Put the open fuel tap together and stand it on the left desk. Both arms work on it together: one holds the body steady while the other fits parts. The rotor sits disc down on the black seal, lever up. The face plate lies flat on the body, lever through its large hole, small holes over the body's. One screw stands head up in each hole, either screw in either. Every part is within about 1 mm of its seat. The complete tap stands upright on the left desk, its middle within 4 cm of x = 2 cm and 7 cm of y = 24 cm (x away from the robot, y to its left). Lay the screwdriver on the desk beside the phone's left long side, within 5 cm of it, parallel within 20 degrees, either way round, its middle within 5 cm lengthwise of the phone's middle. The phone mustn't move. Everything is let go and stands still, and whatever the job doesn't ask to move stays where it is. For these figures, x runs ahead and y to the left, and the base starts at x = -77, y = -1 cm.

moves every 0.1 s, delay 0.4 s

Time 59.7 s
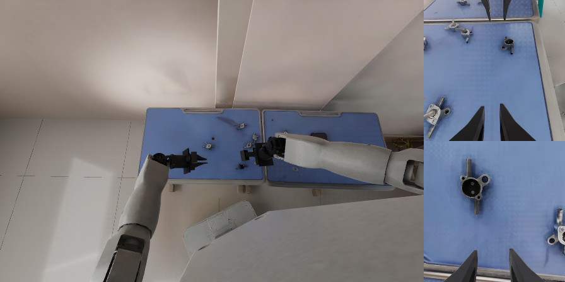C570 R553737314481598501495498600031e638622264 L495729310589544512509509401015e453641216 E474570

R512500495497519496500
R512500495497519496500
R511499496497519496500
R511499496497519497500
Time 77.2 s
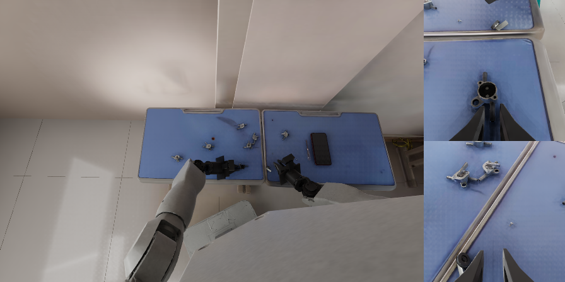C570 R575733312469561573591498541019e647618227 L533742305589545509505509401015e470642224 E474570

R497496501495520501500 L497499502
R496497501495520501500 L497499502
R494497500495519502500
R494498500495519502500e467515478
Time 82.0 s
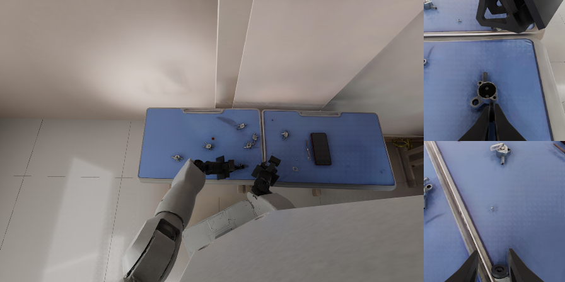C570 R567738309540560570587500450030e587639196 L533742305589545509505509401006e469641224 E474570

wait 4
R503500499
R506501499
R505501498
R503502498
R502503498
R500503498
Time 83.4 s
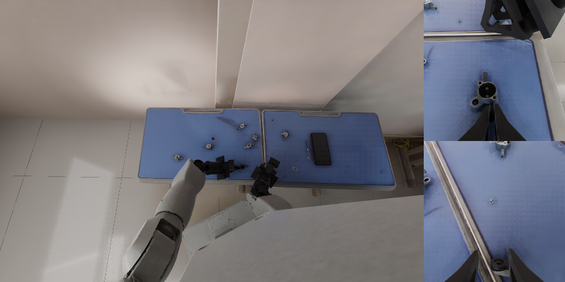C570 R567739308539560570587500451030e585639196 L533742305589545509505509401006e469641224 E474570

R500500500500500500495
R501499500500500500490
R500499500500500500490
R500499499500500500490
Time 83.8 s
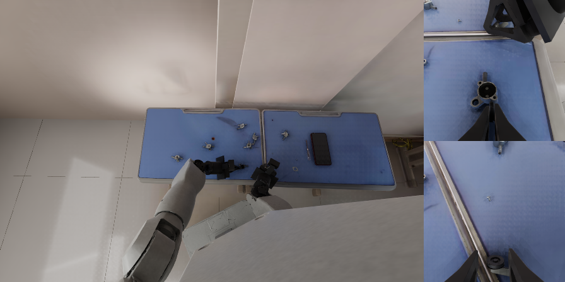C570 R567740308540560569587500451029e585639196 L533742305589545509505509401006e469641224 E474570

R500499500500500500492
R500499500500500500495
R500499500500500500495
R500499499500500500505
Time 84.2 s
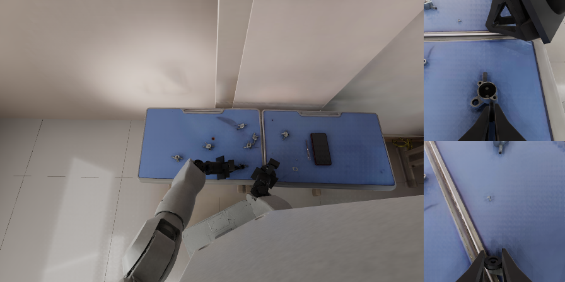C570 R567741308540560570587500451017e585639196 L533742305589545509505509401006e469641224 E474570

hold
hold
hold
R500489500
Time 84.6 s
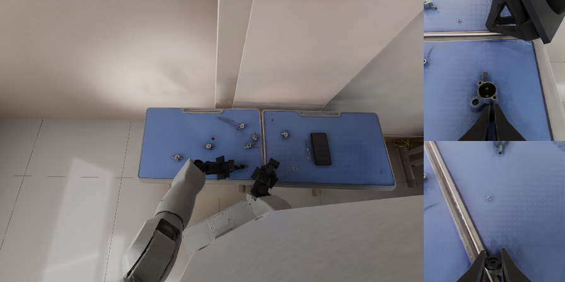C570 R567741308540560570587500451016e585638195 L533742305589545509505509401006e469641224 E474570

R501478500
R503461500
R506452498
R508446497e506483470
R509444498e501482469
R510445497
R505447496
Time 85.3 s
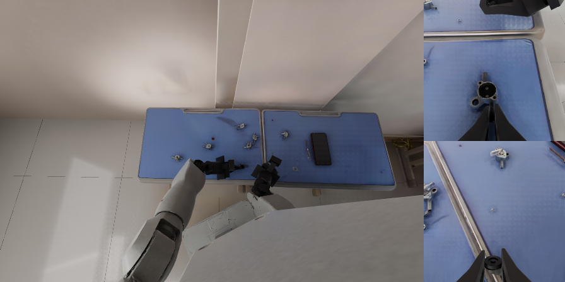C570 R567728309539560570587501450016e587636190 L533742305589545509505509401006e469641224 E474570

R505457497
R505466498e493489483
R504477498e489492486
R502485497
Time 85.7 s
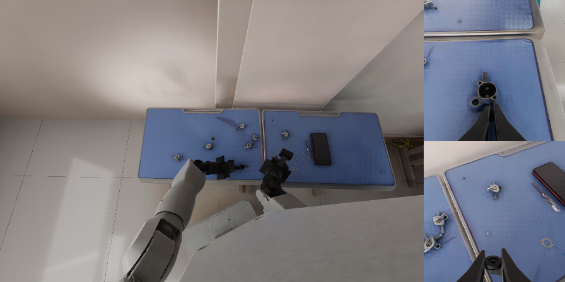C570 R570706309539560570587500451016e590630181 L533742305589545509505509401006e469641224 E474570

R500493497
R501497499
hold
hold
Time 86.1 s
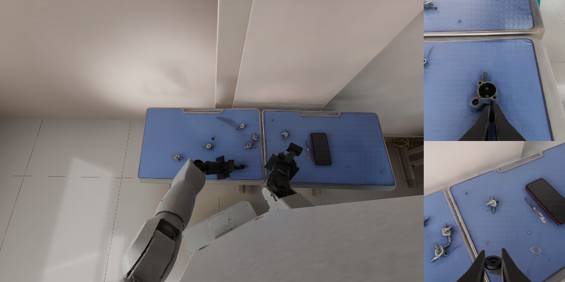C570 R571695309539560570587501450016e589627176 L533742305589545509505509401006e469641224 E474570

hold
R500499501e500499500
R498497504501498499500e500500501
R496494509503495499500e500500502
R493492514504492498500e500501502
R490490518505490496500e500502504
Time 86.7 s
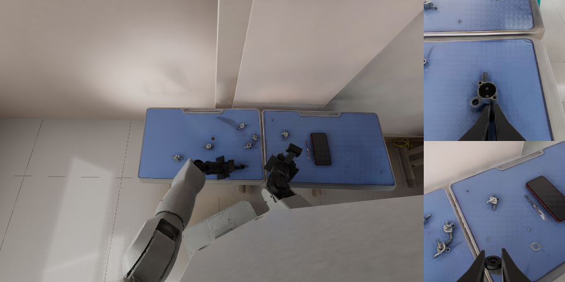C570 R571695308539560570587501451016e588627175 L533742305589545509505509401006e469641224 E474570

R487487521506488496500e500503505
R482484525507485495500e500504506
R480484525508483494500e500504507
R476484525508481493500e499505508
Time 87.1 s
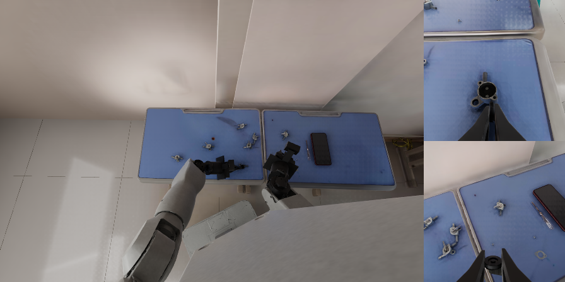C570 R569693311535556575591500458016e588627175 L533742305589545509505509401006e469641224 E474570

R474485523506480492500e499505509
R471486521505479491500e499505509
R468487519505477490500e499506510
R467491516504476489500e499506511
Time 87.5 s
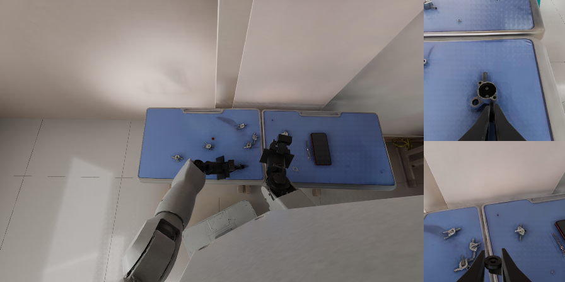C570 R559685322517544588599495484016e588629178 L533742305589545509505509401006e469641224 E474570

R468497512503476487500e499506511
R469501508501475485500e499506512
R471506505499475484500e499507513
R475510502497476483500e499507513
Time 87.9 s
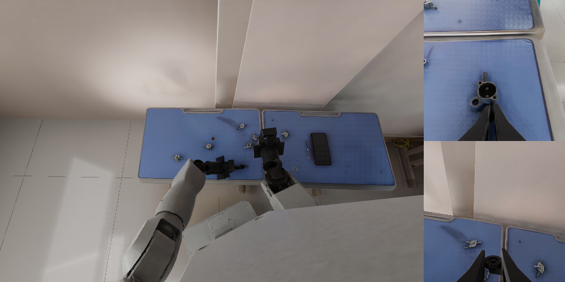C570 R548681329495537593598483512016e588631181 L533742305589545509505509401006e469641224 E474570

R481516499495477482500e499507513
R487519496494479481500e498506513
R494522494492480479500e498506513
R501525493491482478500e499506514
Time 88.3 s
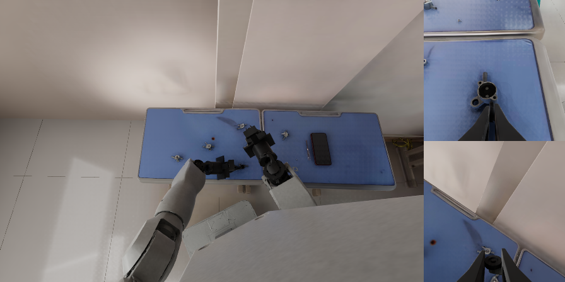C570 R533684331467543584577460550016e587633186 L533742305589545509505509401006e469641224 E474570

R510525493490484478500e499506514
R518525492488486477500e498506514
R526523492488489476500e498506514
R530519493488492477500e498505514
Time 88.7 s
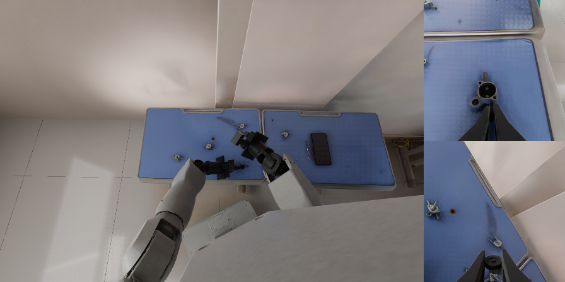C570 R529692327460561568547450573016e587636190 L533742305589545509505509401006e469641224 E474570

R535515493487495477500e498505514
R540511494487497477500e498505515
R541505494487499478500e498505514
R542501494488501478500e498504514
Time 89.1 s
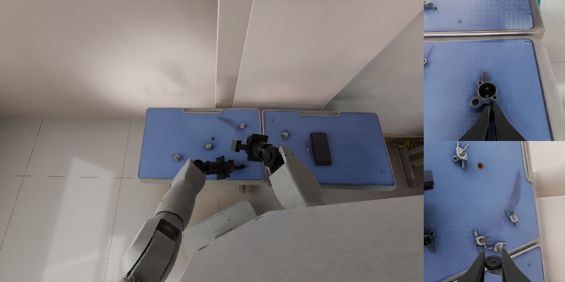C570 R537703323473584548514454588016e586638195 L533742305589545509505509401006e469641224 E474570

R541496494489503479500e499504513
R539493494490505481500e499504513
R537489494491506482500e499503512
R534487494491507483500e498503512
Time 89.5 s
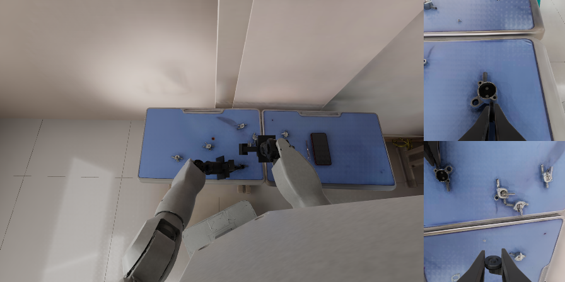C570 R556708318506596526497474596016e585641201 L533742305589545509505509401006e469641224 E474570

R530486494492508485500e498503511
R526485495494508486500e498502510
R523485495495507488500e499502508
R519486494496507490500e499501507
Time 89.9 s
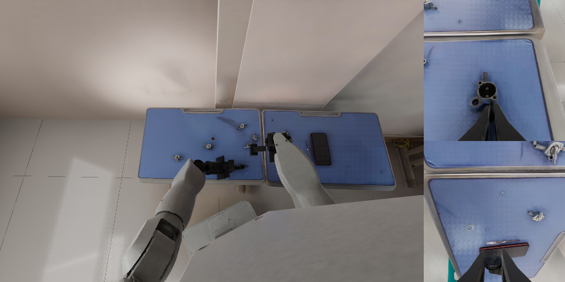C570 R572705313534593510500490599016e585642205 L533742305589545509505509401006e469641224 E474570

R516487495496507491500e499501507
R512488496497506492500e499501507
R504492495498506495500e507501508
R493497493498504499500e524500509
